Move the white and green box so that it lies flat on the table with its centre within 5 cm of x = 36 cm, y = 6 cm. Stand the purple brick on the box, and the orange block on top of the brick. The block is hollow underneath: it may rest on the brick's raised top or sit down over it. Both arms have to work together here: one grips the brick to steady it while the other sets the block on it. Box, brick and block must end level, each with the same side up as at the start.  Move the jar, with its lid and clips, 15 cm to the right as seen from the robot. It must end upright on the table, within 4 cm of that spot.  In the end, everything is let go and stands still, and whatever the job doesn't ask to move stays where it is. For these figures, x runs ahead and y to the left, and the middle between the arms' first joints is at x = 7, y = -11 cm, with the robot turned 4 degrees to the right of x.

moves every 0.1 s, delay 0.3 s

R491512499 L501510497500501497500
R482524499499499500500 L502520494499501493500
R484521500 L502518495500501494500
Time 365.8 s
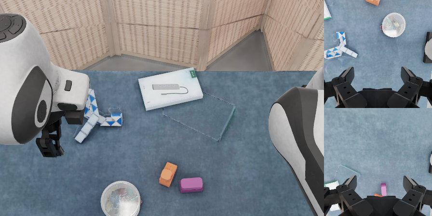C562 R571671327502600505498505400085e566591205 L447675330501600498496498400085e441589213

R485519501500499500493 L501515496500501495493
R483519500500499501493 L504515495500501494493
R477529498 L503523492499501492494
R478530500 L502526493500501492495
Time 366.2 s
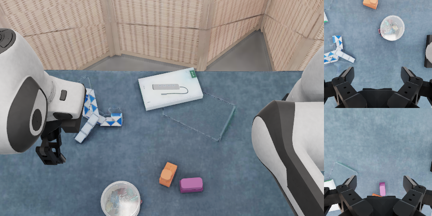C562 R566678327502600504499504400082e566590207 L448682328508600498495498400083e440589213

R479527501500499500500 L503524494500501491495
R478527500 L503524494500502491500
R477528500499499500493 L503525493499502492495
R478528500499499501493 L504525494499501492495
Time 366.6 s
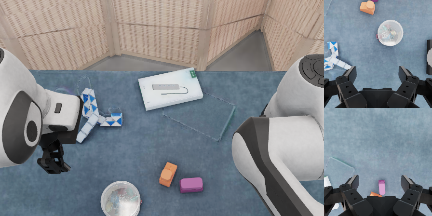C562 R556690326501600503501503400078e566589211 L449691325520598497493498400073e438589214

R479527500499499501495 L504525494499501491500
R479528500 L502525494500501491500
R478528499500499500500 L503525494500502492500
R477528500 L503524494500502492500
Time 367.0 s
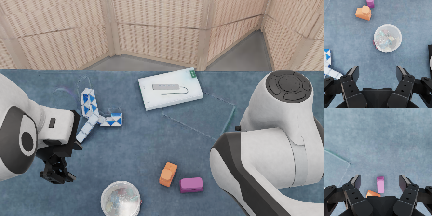C562 R547702325501600502503502400071e566586219 L450702321532595495491498400067e435587218

R478528500499499500492 L503525494499501491491
R478528500499499500492 L502525494500501491491
R478527500499499501495 L502525494500501492493
R477527500 L503524494499501492500
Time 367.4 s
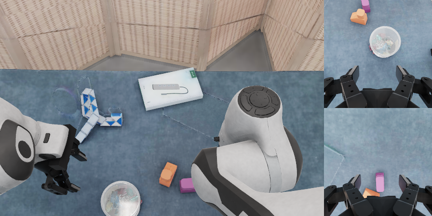C562 R539713325501600501505501400067e564584230 L451712318543590494489498401065e432585226

R480525500500499500500 L502521495499501493500
R482522500 L501517497500501494500
R487517500 L502512499500501496500
R490513500500499500494 L502510499500501496493
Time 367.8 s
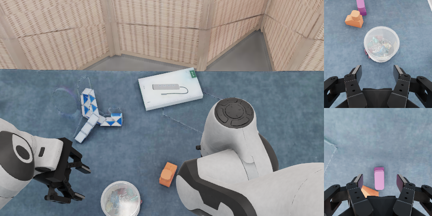C562 R530724324500600501506501400062e561583243 L452722315553584492487498401058e430583237

R492511501499499500494 L501510499500501497493
R493510501 L500509499500500497495
R494508501 L500506499
R495507500 L500505500500500498500
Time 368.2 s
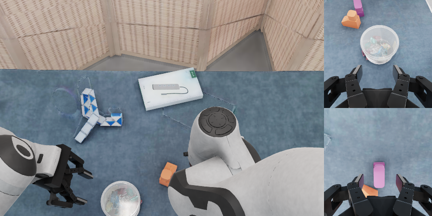C562 R525730323500600500507500400056e559584252 L453726314557581491486499401051e430583246

R496506500 L501505499e507499512
R496506501 L500506499500501498500
R495507501 L501505499
R497505501 L500503501
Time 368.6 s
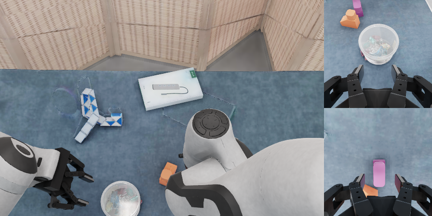C562 R523733323500600500507500400056e558584256 L453729313559580492486500401051e431583250

R499502500
hold
hold
hold
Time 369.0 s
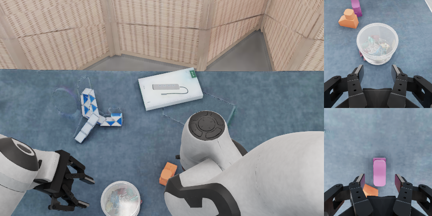C562 R522735324500600500507500400056e558585259 L453730313560579491485500401051e432582253

R500510500
R500518499500499500500
R499517500
R500513502
R500510502
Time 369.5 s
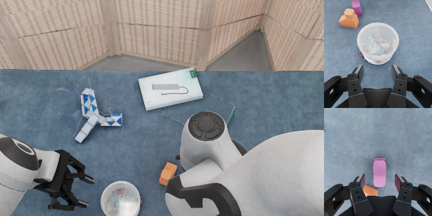C562 R521738323501600500508500400056e557586261 L453730313560579491485500401051e433582254

R499514500
R499511500
R499506502
R500505501
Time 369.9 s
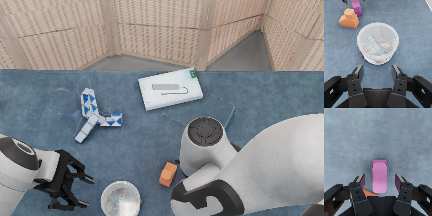C562 R522743323500600500508500400056e557588268 L453730313560579491485500401051e433582254

R499508500
R500509501
R499509501
R499507500
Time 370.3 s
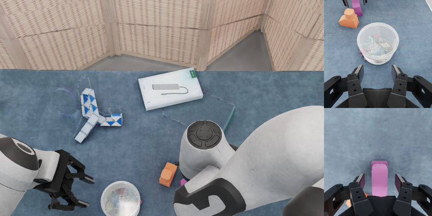C562 R522745323500600500508500400056e557589272 L453730313560579491485500401051e433582254

R499504500500500500460
R500501501500500500460
R500500501500500500460
R500500500500500500460
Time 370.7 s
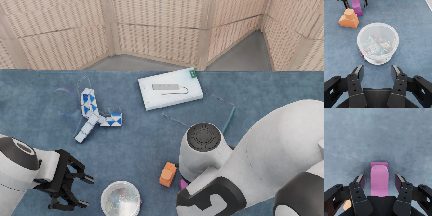C562 R521748323500600500508500400052e556591275 L453730313560579491485500401051e433582254

R500500500500500500468
R500500500500500500471
R500500500500500500471
R500500500500500500471
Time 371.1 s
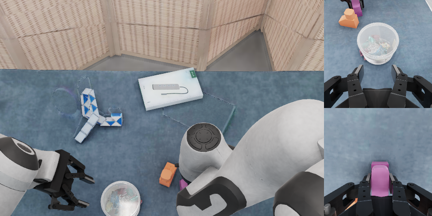C562 R521748323500600500508500400029e556591275 L453730313560579491485500401051e433582254

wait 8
R501486501500501500490 L504511499
R501472502500502500490 L507523498
R501464511500503500490 L508530498
R498469517500504500490 L508526501
R497477521499504500490 L508520502
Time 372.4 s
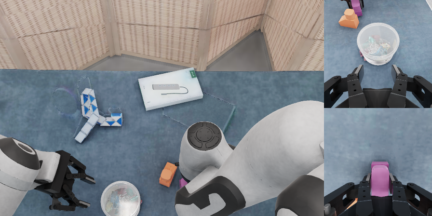C562 R522743324500600500507500400029e557589271 L454734312561579491486500401051e435583260

R497488527499503500490 L508517499
R496495532500503500490 L508515498
R495502537500503500490 L508512500
R498503524 L505507500
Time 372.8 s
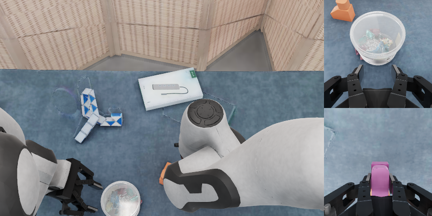C562 R520732333500600500501500400029e558587265 L457744312560579491485500401051e443586275

R497500523499502499490 L506503499
R496498527 L509500499
R494500538500503499490 L512500498
R497502525 L508500498
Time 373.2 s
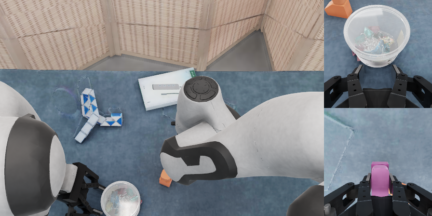C562 R518732344500600500498500400029e558589273 L459747312560579491485500401051e447589280

R496502522500502500490 L508499498
R495499527500502500490 L510499498
R494499539500503500490 L513499498
R497502525 L509499498
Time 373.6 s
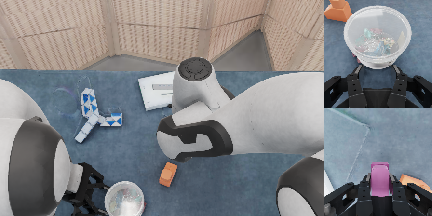C562 R516732355500600500494500400029e558593280 L463747312560579491485500401051e449589280

R496501522500502499490 L511499498
R495500526 L517499497
R495499539500503499490 L523499497
R498502526 L515499498
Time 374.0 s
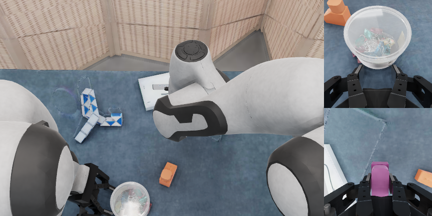C562 R514733366499600500491500400029e557597287 L467747311560579491485500401051e450589280

R497501523500502499490 L513499498
R495499527500502500490 L516499498
R494499538500503500490 L523499496
R498502525 L515499497
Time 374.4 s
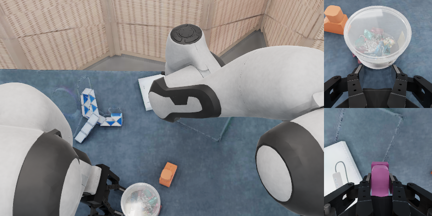C562 R512733378500600500488500401029e556602294 L474747311560579491485500401051e453588279

R497504522500502499490 L513499499
R495504527500503499490 L515499499
R495505538500503499490 L522499498
R498505526 L515500497
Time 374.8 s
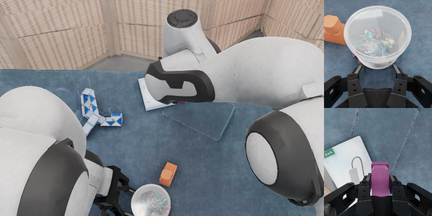C562 R510733389500600500485500401029e554609300 L480747310560579491485500401051e455588278

R499506518500501500490 L515500498
R498506516500502500490 L516500498
R498509519 L520500498
R499508513 L513500498
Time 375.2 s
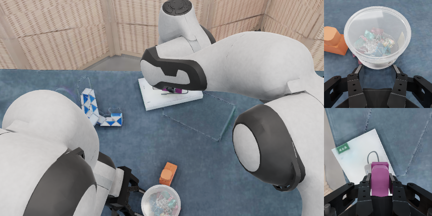C562 R508735400500600500482500402029e552616306 L487747309560579491485500401051e458589277

R500502505 L509500499
R502498502 L508500499
R502498501 L510500499
L509501499
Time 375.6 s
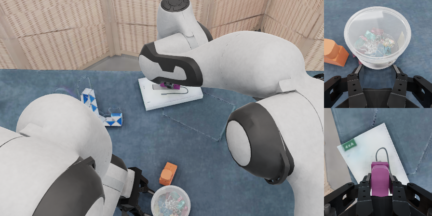C562 R507738405500600500481500402029e551620309 L494747309560579491485500401051e460589276

L507500499
L507500499
L507500498
L505500499
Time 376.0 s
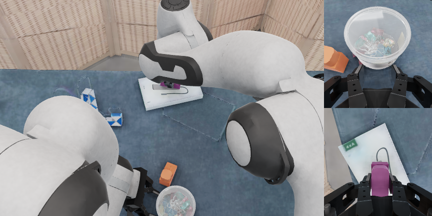C562 R507738405500600500481500402029e551620309 L497747309560579491485500401051e461589276

L502500499
hold
hold
hold
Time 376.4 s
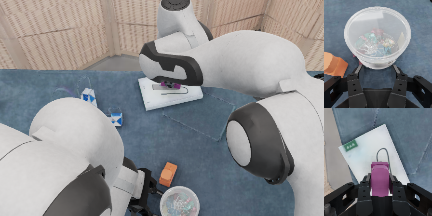C562 R508737405500600500481500402029e551620309 L499747308560579491485500401051e461589275

R498507500500498500490 L494492501
R497514499500495500490 L487484502
R497517500500496500490 L485478506
R499513502 L487479509500502501500
R500504502 L493484515500505504508
L497485520501505505508
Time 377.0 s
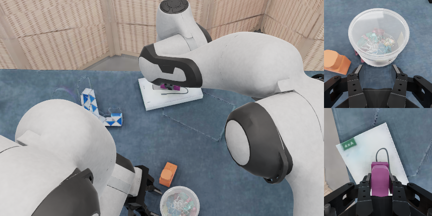C562 R507742404500600499485499401029e551622310 L495742310560579492486500401051e457587272

R500501501500500500531 L504490527502506506517
R500501501500500500531 L509496529502508508510
R500501500500500500530 L509500520500506506508
R500501500500500500521 L508501519500505506508
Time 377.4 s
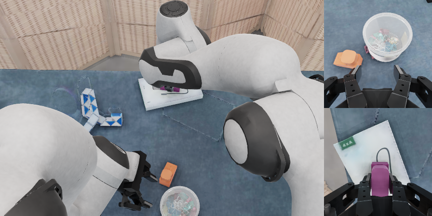C562 R507743405500600499485499401029e551623310 L494736318554583489478502402062e453585268

R499501500500500500512 L506500522501507506509
R500489500500500500506 L510498529502507507513
R500478501 L511500526501506506507
R501474501500494500505 L504501511500503504505
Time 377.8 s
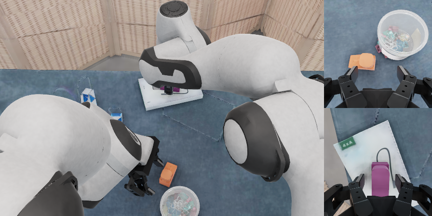C562 R507743405500600499485499401059e551622310 L498736328545588486468501405078e457586271

R502481500500488500500 L499500503
R503491502500484501500 L498499498
R506492505500482500500 L498499498
R506492507499482500505
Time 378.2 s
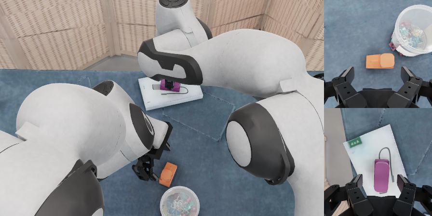C562 R507734406501600500494500400065e552620308 L501736335539591484463500407084e460588274

R505495507499483500505
R506500509499483501505
R508502511500482500500
R508501511500482500500
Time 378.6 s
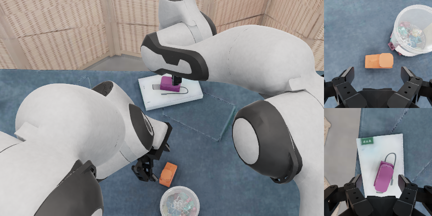C562 R509731408501600500521500402070e554620309 L500736334539591484463499407084e460588274

R506501511500482500500
R507501510499482500505
R509502512499483500505
R508501512500483501505
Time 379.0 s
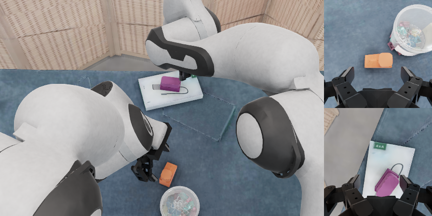C562 R512732413501600500547500412072e556623312 L500736334539591484463500407084e459588274

R507501511500482501500
R507501510500482500500
R507501511500482500500
R506503510500482500505
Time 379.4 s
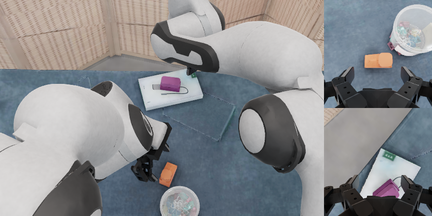C562 R516733418500600500569500427079e558628314 L500736334539591484463500407084e459588274

R507504509499482500505
R505505507499482500500
R504505507500483501500
R503507504500484501500
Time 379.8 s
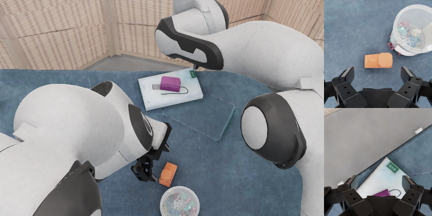C562 R518735422501600500586499449084e560632316 L500736334539591484463500407084e459588274

R503508503500486500500
R501507503500489500500
R499505502500491500500
R500505501500491500500
